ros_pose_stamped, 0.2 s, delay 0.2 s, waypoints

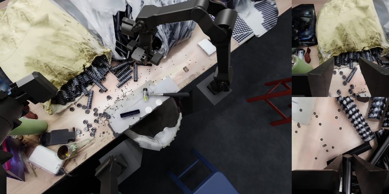R 339 -87 31, -11 13 -99, 94 35 -5, 15. L 318 328 309, 77 -3 -64, -3 -100 1, 41. Camera 47 123 603, 22 -16 -96, -60 -80 0
right_pose: {position: {x: 0.3393, y: -0.0865, z: 0.0308}, orientation: {x: -0.570, y: -0.817, z: -0.024, w: 0.082}}
right_gripper: {position: 0.0150}
left_pose: {position: {x: 0.3178, y: 0.3283, z: 0.3091}, orientation: {x: 0.905, y: -0.009, z: 0.425, w: 0.012}}
left_gripper: {position: 0.0410}

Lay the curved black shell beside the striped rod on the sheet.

right_pose: {position: {x: 0.3206, y: -0.0423, z: 0.0722}, orientation: {x: -0.572, y: -0.816, z: -0.024, w: 0.083}}
right_gripper: {position: 0.0092}
left_pose: {position: {x: 0.3177, y: 0.3284, z: 0.3091}, orientation: {x: 0.905, y: -0.008, z: 0.426, w: 0.012}}
left_gripper: {position: 0.0418}
